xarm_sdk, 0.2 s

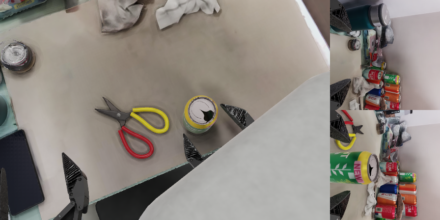R 243 -63 64, 95 27 -16, 27 -96 0, 92. L 267 227 238, 95 -14 -28, -14 -99 2, 92. Camera 157 49 884, 15 -6 -99, -38 -92 0
right.set_servo_cartesian([243.2, -63.3, 63.8, 178.3, -80.9, 17.6])
right.set_gripper_position(850)
left.set_servo_cartesian([266.8, 227.4, 237.6, 175.6, -73.9, -3.9])
left.set_gripper_position(850)

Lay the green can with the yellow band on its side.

right.set_servo_cartesian([249.2, -61.8, 62.1, 178.5, -80.9, 17.4])
right.set_gripper_position(717)
